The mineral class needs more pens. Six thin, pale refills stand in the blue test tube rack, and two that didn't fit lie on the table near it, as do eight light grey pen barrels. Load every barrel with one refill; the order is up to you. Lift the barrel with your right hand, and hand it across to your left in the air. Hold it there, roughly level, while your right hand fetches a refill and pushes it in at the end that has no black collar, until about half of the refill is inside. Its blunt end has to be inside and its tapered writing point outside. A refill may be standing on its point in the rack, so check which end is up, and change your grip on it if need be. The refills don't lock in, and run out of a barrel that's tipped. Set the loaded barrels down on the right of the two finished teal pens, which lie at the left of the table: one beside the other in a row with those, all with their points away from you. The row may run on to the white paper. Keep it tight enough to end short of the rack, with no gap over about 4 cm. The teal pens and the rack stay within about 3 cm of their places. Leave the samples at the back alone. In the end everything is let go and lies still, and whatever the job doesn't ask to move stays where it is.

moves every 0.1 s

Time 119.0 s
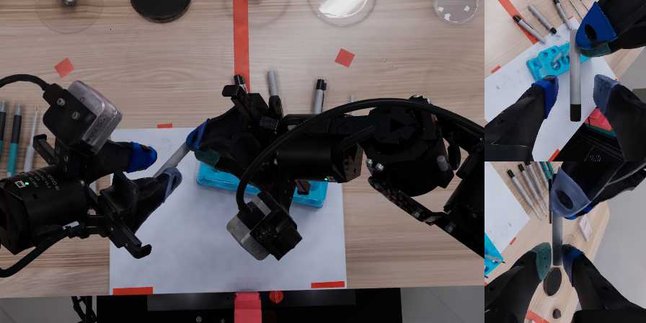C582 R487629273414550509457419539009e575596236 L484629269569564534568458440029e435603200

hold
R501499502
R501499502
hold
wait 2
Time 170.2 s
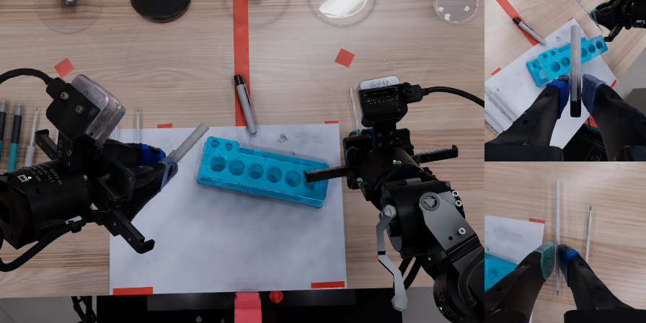C582 R537665284492584553598497520002e569606212 L484629270569564533568458440009e431600202

R495481499509483497498
R496482499509482496498
R496481500509482497499
R497481500509482497498
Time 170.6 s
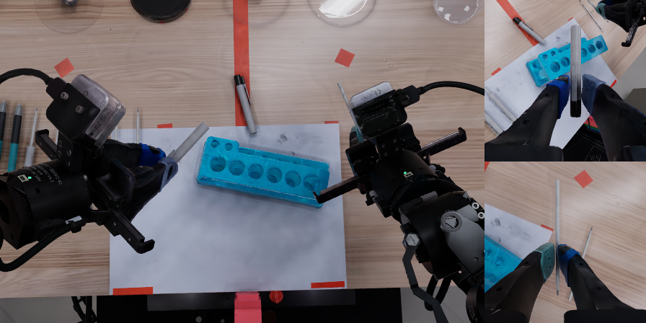C582 R535657285481577560590489543002e576602211 L484629270569564533568458440009e431600202

R497481499510482496499e514489494
R497482499509482496499e513489495
R497482499509483497499
R497481502510483497498
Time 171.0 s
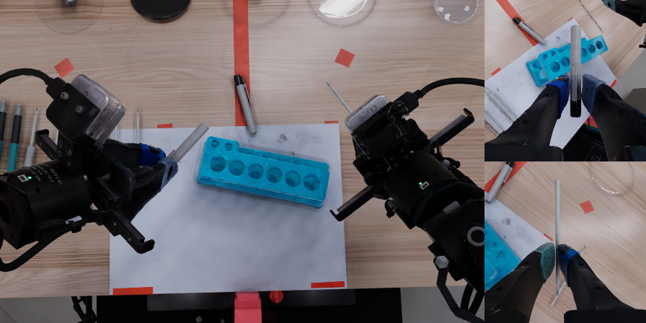C582 R533650285468570564575478562002e581597210 L484629270569564533568458440009e431600202

R495484501509482497499
R493486502509483496499
R492487504510483496499
R489488505510482497499
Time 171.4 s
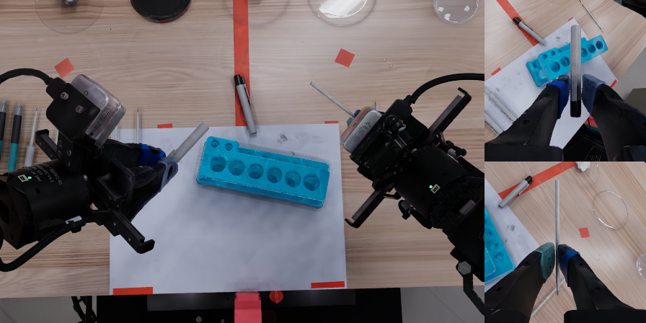C582 R530645285457564564560467573002e585594211 L484629270569564533568458440009e431600202

R490490506509482497499
R490491506509483496499
R490491506510483496499
R489492505509482497499
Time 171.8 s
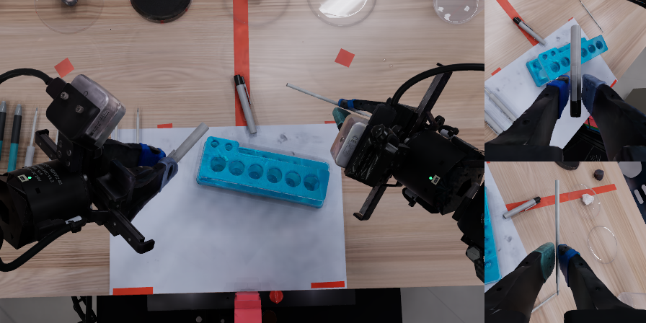C582 R525641288442557558535453581002e586593216 L484629270569564533568458440009e431600202

R491493505509483496498
R491492506510483496499
R490492506509483497498
R491492506509483496498
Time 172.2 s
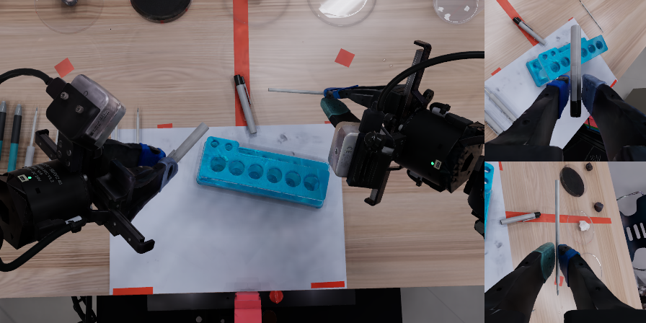C582 R521638290431553550512441580002e585592221 L484629270569564533568458440009e431600202

R490492506509483496499
R488491505509483497499
R489491506509483497499
R489492506509483497499
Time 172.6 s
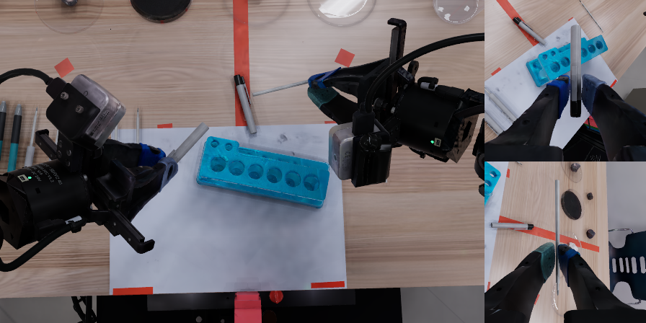C582 R516634292422550538491430571002e584592228 L484629270569564533568458440009e431600202

R489492506509483497498
R489492505509483497499
R490491506509483497498
R489491506509483497499
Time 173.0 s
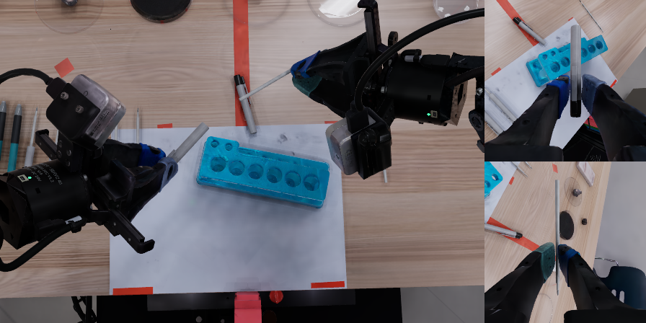C582 R512632293417549526473424559002e582591234 L484629270569564533568458440009e431600202

R489491506510483497499
R488492504509484497499
R489493502507487497499
R492495501505491498499
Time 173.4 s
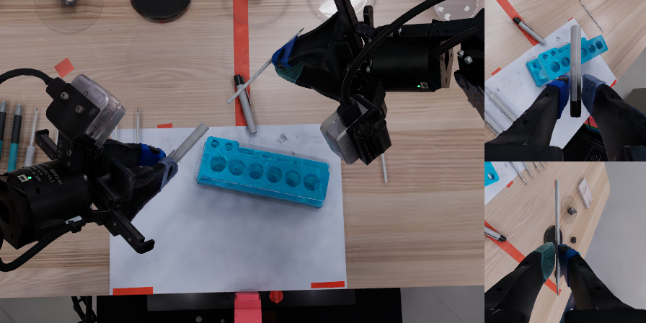C582 R507628294414550513458419541002e579590242 L484629270569564533568458440009e431600202

R495498498502496499499
R496500495
R495500493
R495501492
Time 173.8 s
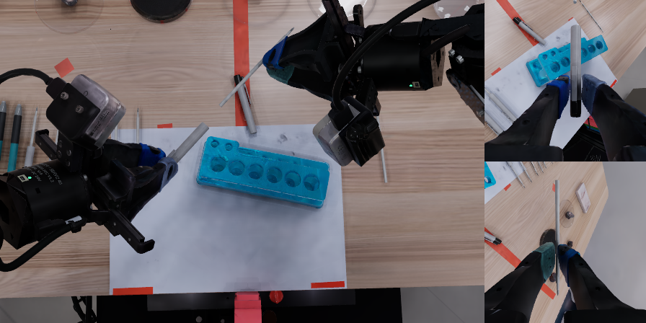C582 R504628293414550512457418538002e578590243 L484629270569564533568458440009e431600202

R495502492
R496502493
R498501495
R500501497
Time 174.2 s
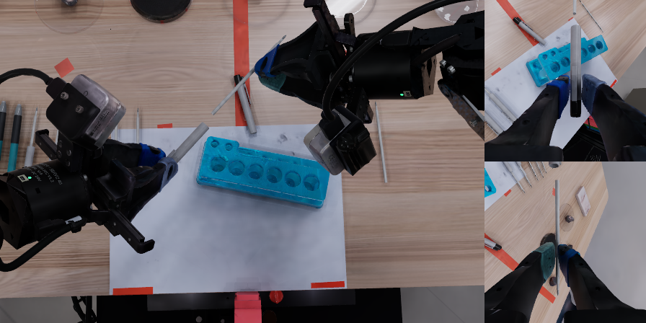C582 R503628292414550511457418538002e578590242 L484629270569564533568458440009e431600202

R501501498
R501502499
R501502499
R501501499
R501501498
R501501499
hold
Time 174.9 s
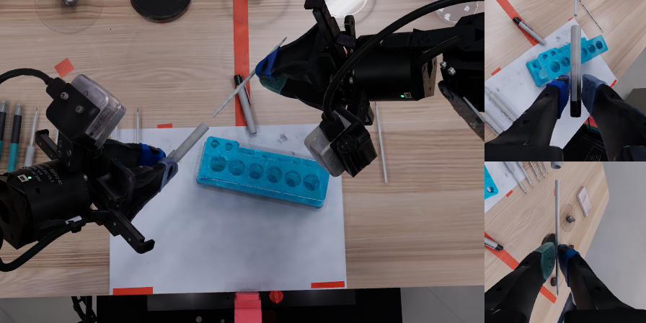C582 R503628291414550511457418538002e578590242 L484629270569564533568458440009e431600202

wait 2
R498500497
R495500494
R495500494
R496500495
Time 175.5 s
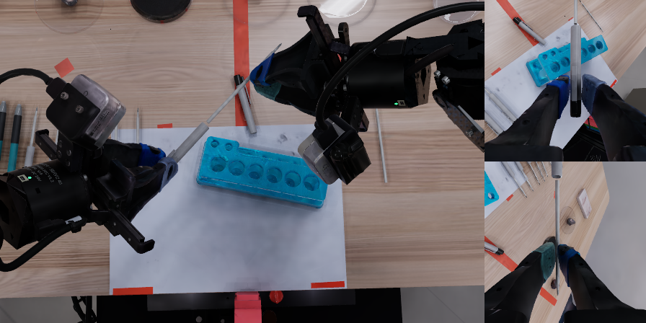C582 R502628290414550511457418539002e578590241 L484629270569564533568458440009e431600202

R496500496
R496500495
R495499494
R496500495
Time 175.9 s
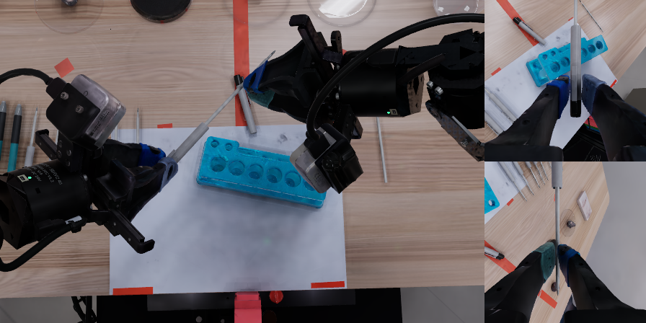C582 R500628288414551511457418539002e578591240 L484629270569564533568458440009e431600202

R498500497
hold
hold
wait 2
R496500496
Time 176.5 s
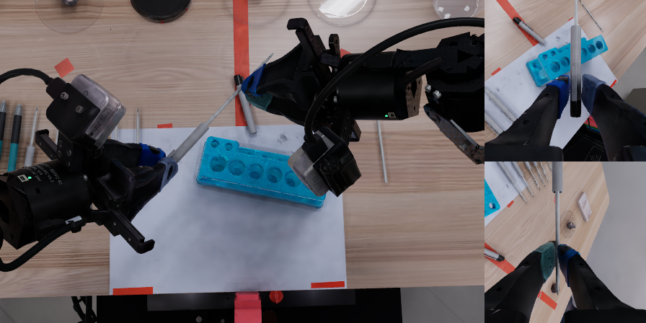C582 R500628287414550511457418539002e578591240 L484629270569564533568458440009e431600202

R492499492
R487499485
R483499482
R484499483
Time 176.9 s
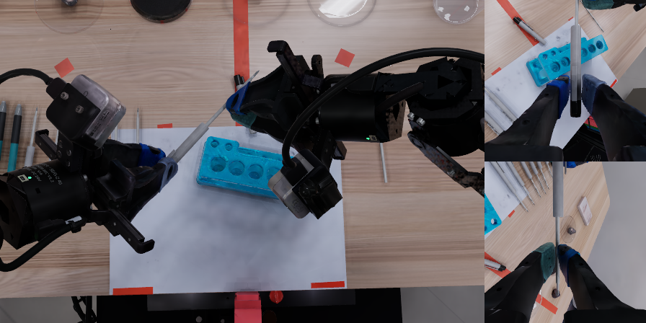C582 R495628282415551512457419539002e578592238 L484629270569565533568458440009e431600202

R487500486
R492499492500499501519
R496499496500499501519
R506496500500499500512
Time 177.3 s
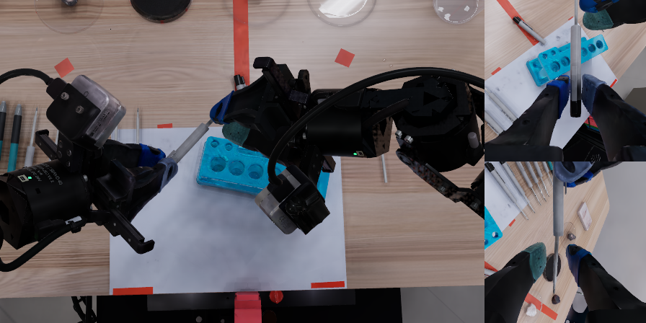C582 R493628279415551511457419539019e579593237 L484629270569565533568458440009e431600202

R514492501
R525491503497503500500 L499503500501497501491
R530489507494508501500 L497506500501495503491
R520498506490511501500 L495511497501491505492
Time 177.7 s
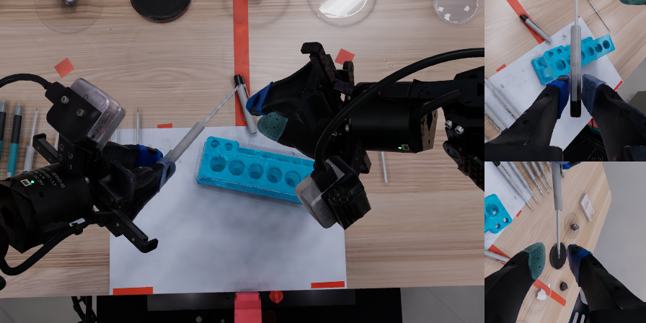C582 R503625281415551514460421548019e583589235 L483631270564567538573462444009e432601200

R506508503488513501500e503498497 L494514498503488506491
R500511502487514501500e500501499 L494518496502486507491
R500512502487513500500 L493519495502485508491
R501510504487513500500 L494519494503485507491
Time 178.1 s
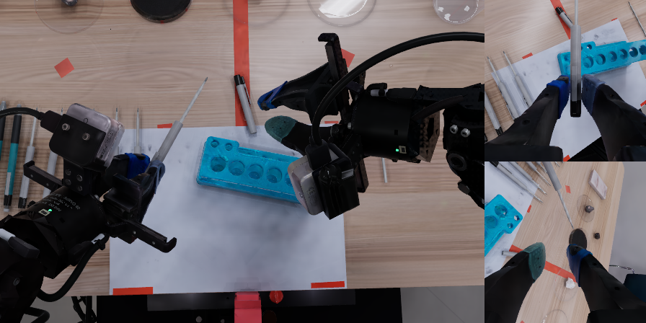C582 R504630282419555521472433569019e584590233 L479638271545571554588474460009e437601192

R499510503487513501500 L494520494503485507491
R499511504487514502500 L493521494502485508491
R499511503487514502500e498502501 L493521495502485508491
R501512503486514501500e499500504 L493527495501484508491
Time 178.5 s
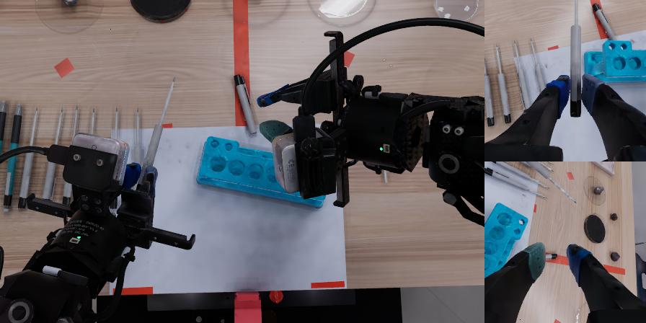C582 R504634283423558525489449585019e582592232 L475646270522572566597488480009e444602186

R501511504487513500500 L493531494501484507492
R501509507489513500500 L495536494501487506491
R499508505489512501500 L496539494501489506491
R499507503492509501500 L498531495500492505491
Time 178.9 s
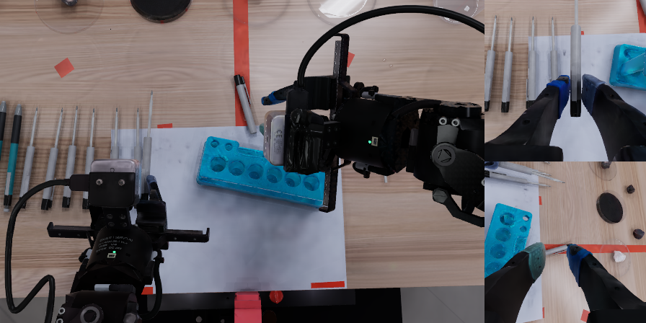C582 R505638284428563528503463593019e580594232 L472658269504571570600497497009e452604184

R500507504492510501500e498500504 L499523498500495503491
R500510504489513501500e497500505 L498519501501496503492
R501511505487514500500 L498513499500497502492
R500510506487514501500 L500505499
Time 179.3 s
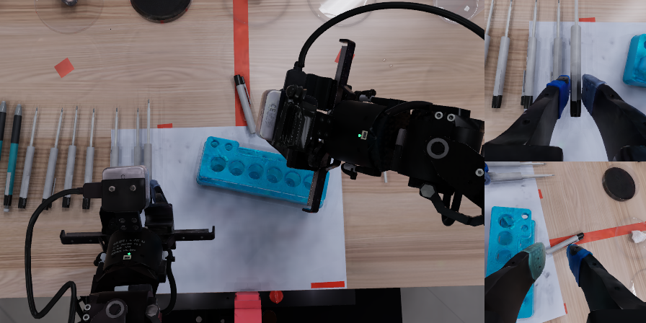C582 R505643285433568529522481596019e579595233 L472665268497571570600500504009e456606186

R499510506488514501500
R500511505488515501500
R500511504487515501500
R501511505487515501500
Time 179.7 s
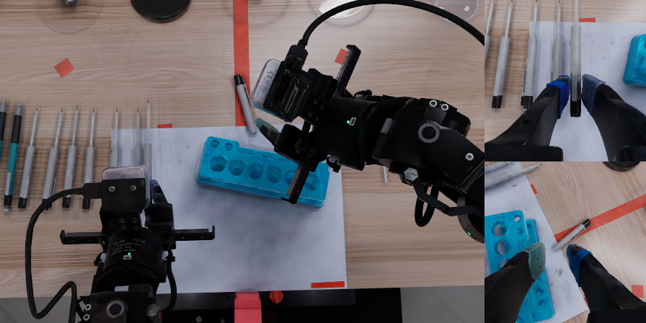C582 R506648287439574530542498591019e575598234 L472665268497571571600500504009e456606186

R500511505487515501500 Le494500503
R500511504487514501500 Le494500503
R500511504487514501500
R501512505487515501500
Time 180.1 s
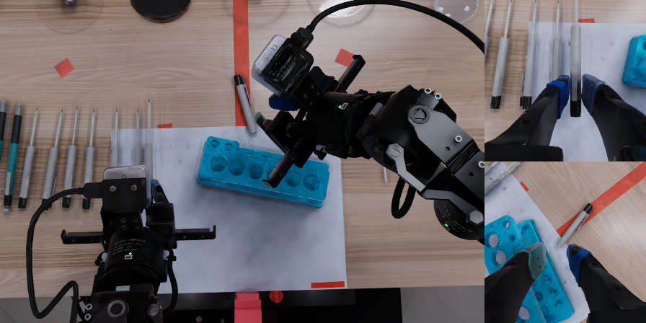C582 R506653288445579527560515579019e571601234 L472665269497571571600500504009e455606186

R500512505487515501500
R501512505486515501500
R500511505486515501500
R501510506487515501500
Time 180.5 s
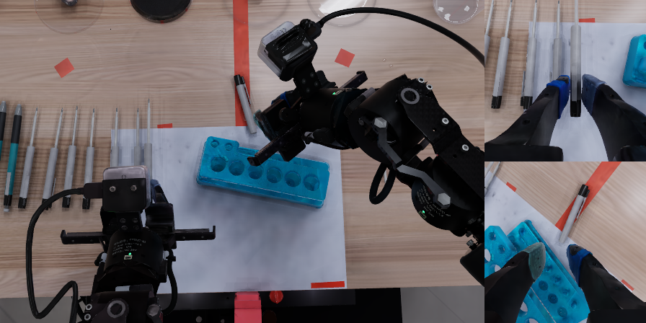C582 R507658288449584521573528562019e567603235 L472665269497571571600500504009e455606186

R500509507488514501500
R501508506490513501500
R500505506493509501500
R500504505493508500500
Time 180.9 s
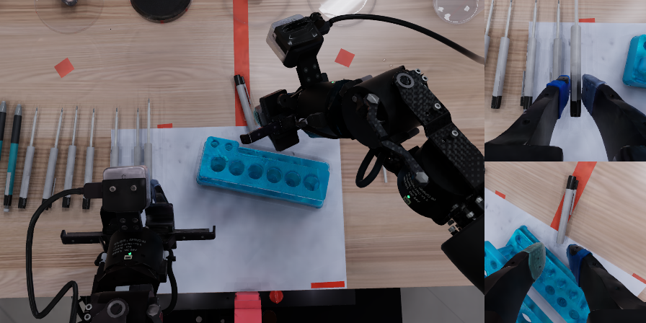C582 R507662289452586516582538542019e562604237 L472665269497571571600500504009e455606186

R500504506493509500500
R499504506493509501500
R500504505494508501500
R499503504495506500500
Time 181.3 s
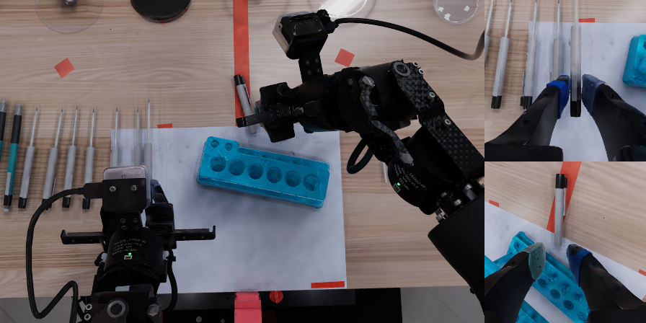C582 R507664290454588513586541529019e559604238 L472665269497571571600500504009e455606186

R499501504498503500500
R499498504
R499498504
R499498503
R499498503
R499498503
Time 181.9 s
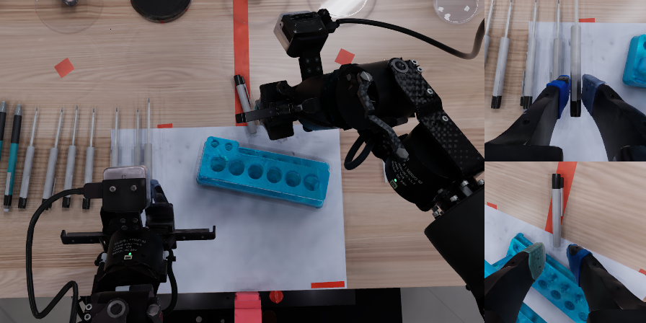C582 R508665290454588512587541527019e559604239 L472665269497571571600500504009e455606186

R499498502
hold
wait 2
R496508499499501500500 L501507500
R491517498 L502514500
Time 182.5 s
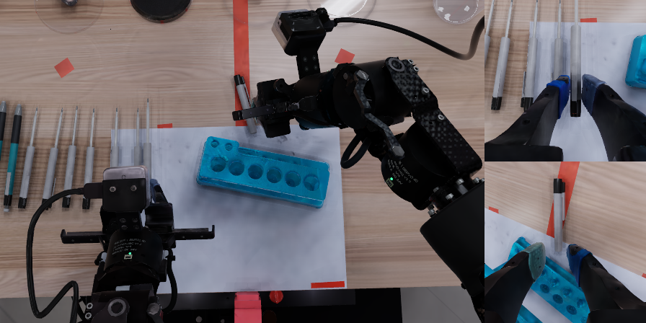C582 R506666291454588513587542526019e557605239 L471667269496570571600501504009e455606187

R490521496 L503518499
R491522495498499499500 L504518499
R495515497 L502513500
R499509498 L502507499
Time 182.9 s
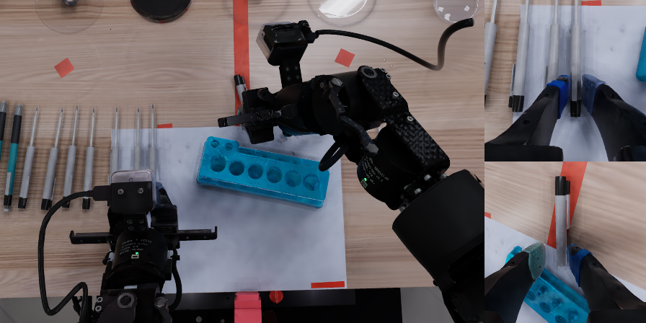C582 R502672290453587512587543526019e552605240 L472673268496571571600501504009e457608189

R501506498500500499481 L502502500500500500514
R502505497499500498481 L502501500e495500503
R501503496499500499492 Le495500503
R502503497499500499493 L501501500499501500492
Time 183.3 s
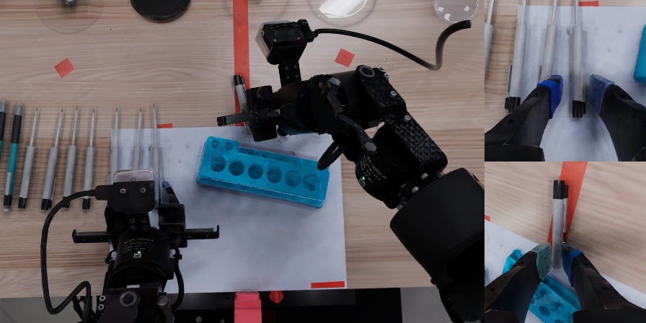C582 R502672291453587512587543525008e552605241 L472673269497570571600501504022e456608190

R502494496500499499493 L500493499499500500491
R502484496 L499484499500500500494
R500480498505494498493 L500472500500501499516
R499481499509490498493 L501465499499502498517
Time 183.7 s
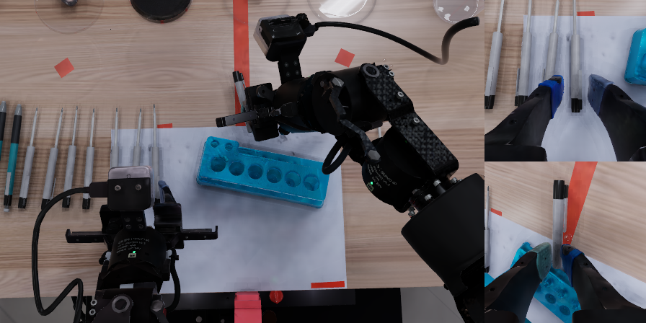C582 R502666290454588514586540531008e555605239 L472666268498572569600500503024e453606188

R499486497507491498493 L503468501501503498510
R500486496508489497493 L506471501500508495500
R500482496512486497493 L508471499497514492500e480492497
R499479496514484497493 L508470501498516491500e478492500
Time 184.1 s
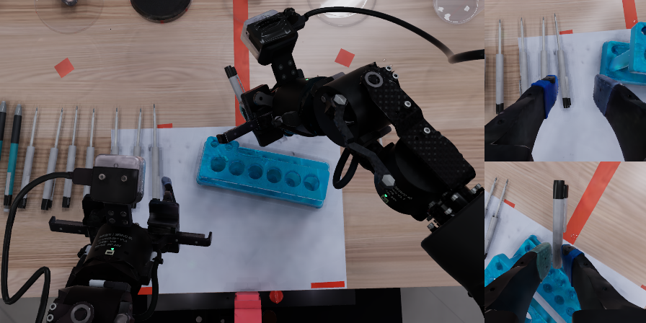C582 R502659290455587520581531551008e560604239 L475654269514573567599492489029e446604186

R498480495513484496493 L508473501498515491500
R498480496513484496493 L508475500497515492500
R499479497514485497493 L508474501497516492500
R499480499514485497493 L508473503498516491500
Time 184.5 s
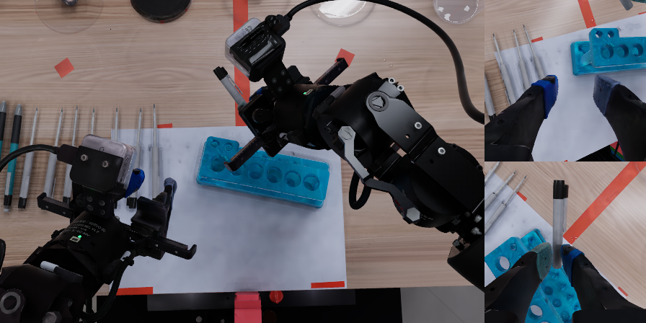C582 R502652289454585526570517569008e565602238 L478647268535573558593479470029e439601189

R498482499514484497493 L508473503499516491500
R499484499514484496493 L508474502498516492500
R500487499514485496493 L508474502498516492500
R499489499514485497493 L507475503499515492500
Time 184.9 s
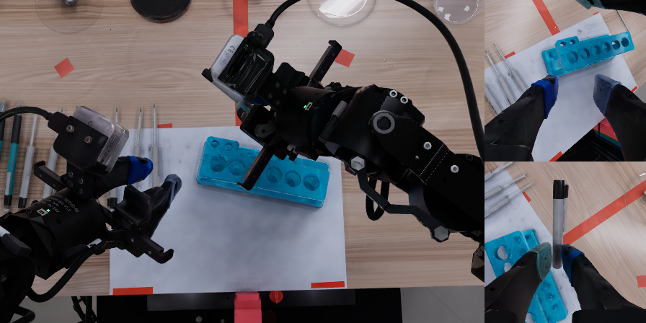C582 R501646289451581532554499584008e569600238 L482637268557569545580465451029e432599195

R500491499514485497493 L506478502498513493500
R500491499514485496493 L503485502498509496500
R500491498514485496493 L502490502499507497500
R499491498514485497493 L501495500499504498500
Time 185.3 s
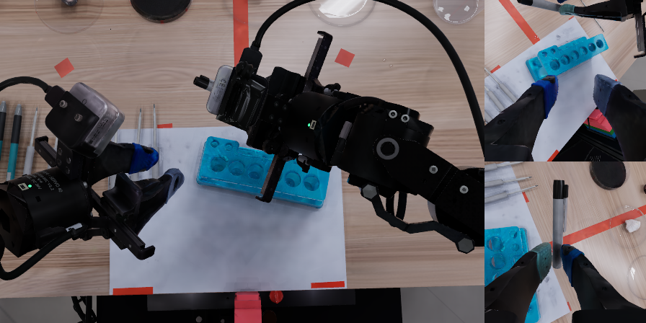C582 R500642288447576538534479592008e573598238 L484630269569564534569458441029e429599201

R500492499513485496493
R500492499513485496493
R500491499514485496493e507496497
R500492498513485496493e507496497
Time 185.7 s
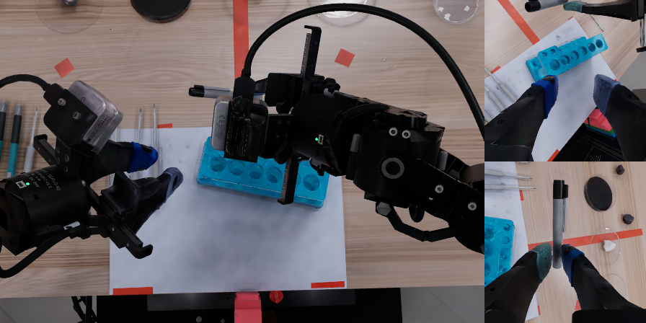C582 R500638288441570541510456589008e576595238 L484629269569564534568458440029e429599201

R499493497512485497493
R501493498513486496493
R501492498514485496493
R500492498514485496493
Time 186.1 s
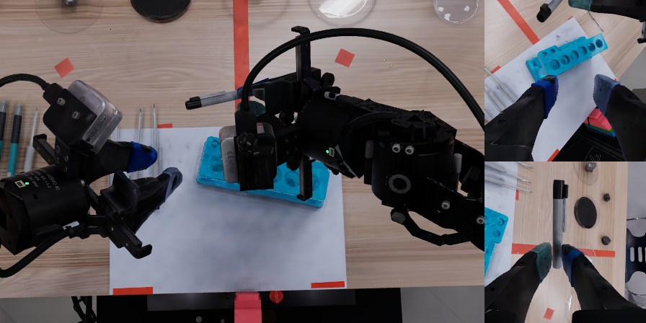C582 R499635288436565541492441581008e578593238 L484629269569564534568458440029e429598201

R501493499513486496493
R500492498513485496493
R501492499513485496493
R501493498513485496493e504497498
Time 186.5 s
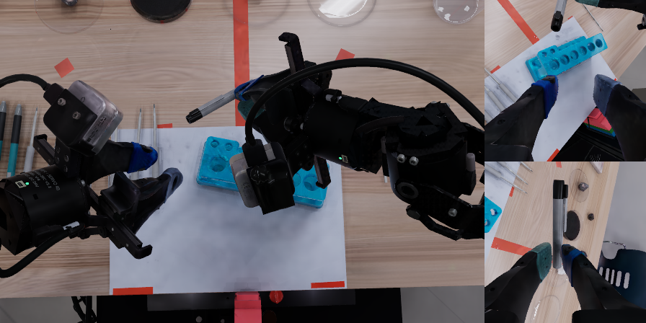C582 R499632287430560539473428564008e581589239 L484629269569564533568458440029e429598201

R501493499514486496493e503499497
R496493494512487497493
R492494488511487497493
R486495483507492498493
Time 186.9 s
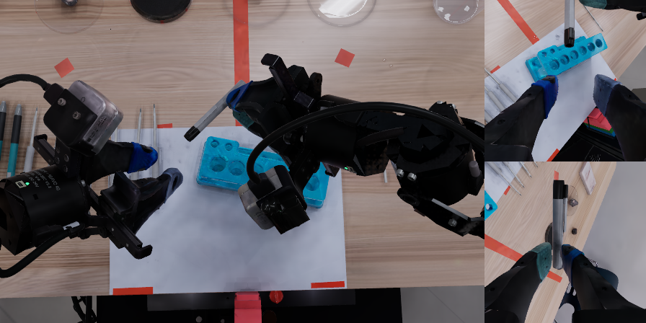C582 R496629284425556535458419541008e581589239 L484629269569564533568458440029e429598201

R485498483503497499493e495511493
R486500483e493513492
R488500486
R492500490
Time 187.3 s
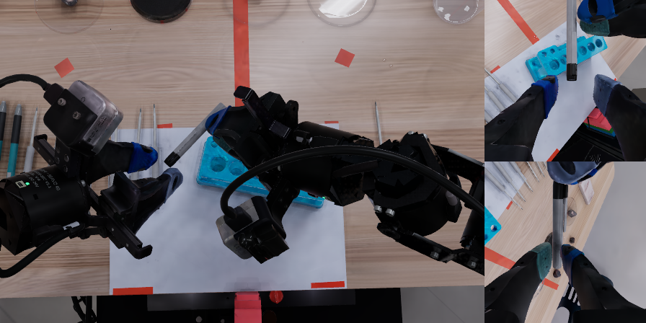C582 R492629278425556535457418539008e580592237 L484629269569564533568458440029e429598201

R493500492
R494501492
R494501492
R495501492
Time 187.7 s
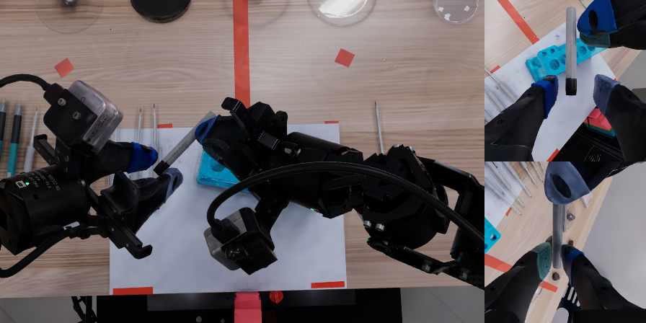C582 R489628276425556535457418539008e578593237 L484629269569564533568458440029e429598201

R495501492
R495501492
R496501494
R499501497
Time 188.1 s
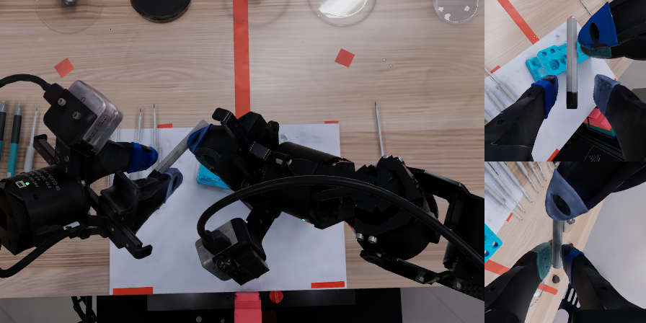C582 R488628274425556535457418539008e578594236 L484629269569564533568458440029e429598201

hold
R500502499
R500502499
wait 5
L501501504500500501488
L502502507500500500488
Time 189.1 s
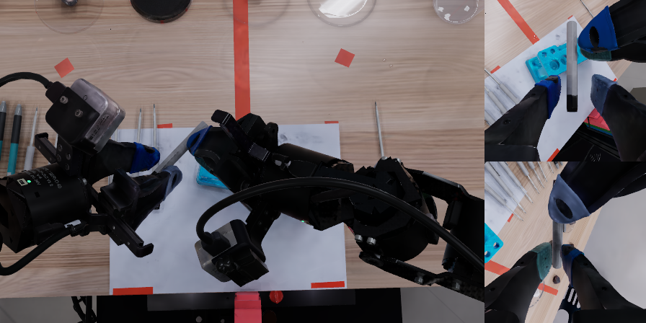C582 R488628274425556535457418539008e578594236 L484629269569565533568458440025e429599202

L501501506500500500475
L500501503500500500481
L501501501501500500492
L500501501500499500492
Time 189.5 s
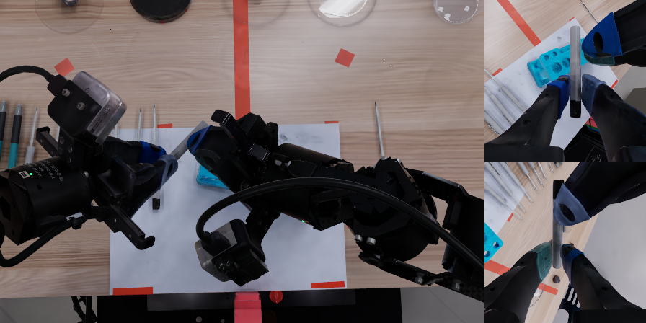C582 R488628274425556535457418538008e578594236 L484629270569565533568458440009e429599203

R500499499500499500517 L500501500500499500492
R501499500500500500517
R508496500500500500512
R515491500
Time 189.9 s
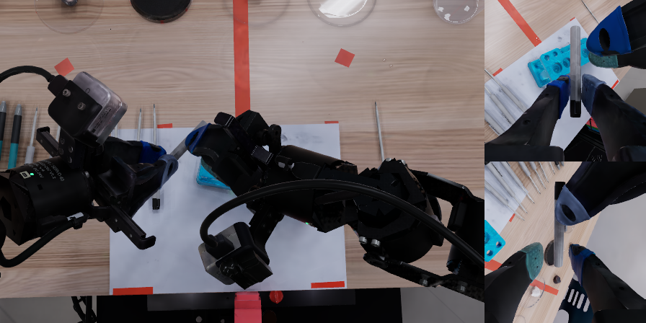C582 R488628273425556534457419538023e578594236 L484630271569565533568459440009e429599203

R526488501499503500500
R533487502498505501500
R528489502499505501500
R520499503496510501500
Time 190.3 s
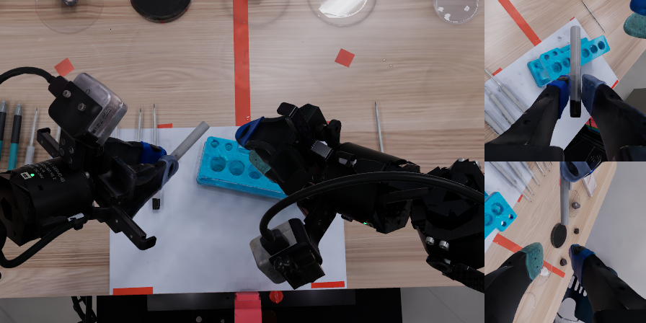C582 R500625274427557537458420543023e587587231 L485630270569565533568458440009e429599203

R516505504492515502500
R516510505491516501500
R515510506491517501500
R515511506491517501500
